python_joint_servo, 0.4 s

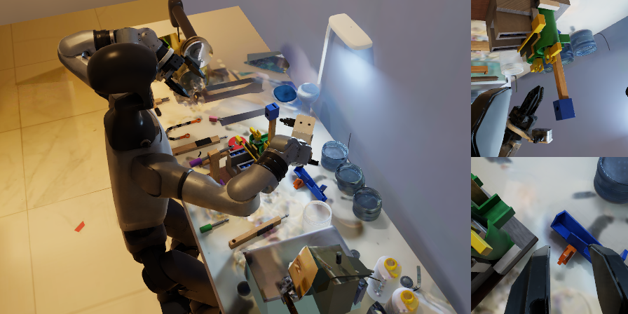R joints -88 -60 61 14 71 54 30, 375 -84 157, 38 55 -74, 81 -59 -2, 23. L joints 92 68 110 -42 99 -26 45, 178 192 220, 60 -49 -64, 73 65 20, 69. Camera -43 -771 1028, 22 63 -75, 94 -33 0
right.servo_j([-1.541, -1.048, 1.070, 0.246, 1.244, 0.935, 0.526])
right.gripper.move(0.023)
left.servo_j([1.602, 1.187, 1.928, -0.734, 1.728, -0.448, 0.788])
left.gripper.move(0.069)

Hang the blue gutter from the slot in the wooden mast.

right.servo_j([-1.439, -0.967, 0.954, 0.287, 1.506, 1.056, -0.009])
right.gripper.move(0.024)
left.gripper.move(0.070)
